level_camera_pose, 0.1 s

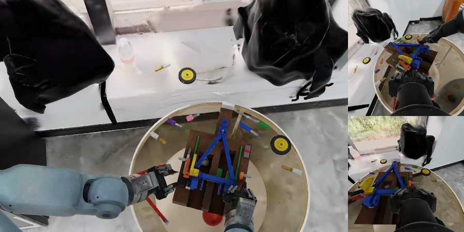R 206 1069 254, 19 66 73, 97 0 -25, 9. L 11 1055 257, 57 75 34, 34 16 -93, 28. Camera 1232, 0 92 40, 100 0 0
R551767314519566573597500475009 L503764314557575534534516407028

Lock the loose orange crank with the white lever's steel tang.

R551767314519566573597500475000 L502764315556575534563489423027
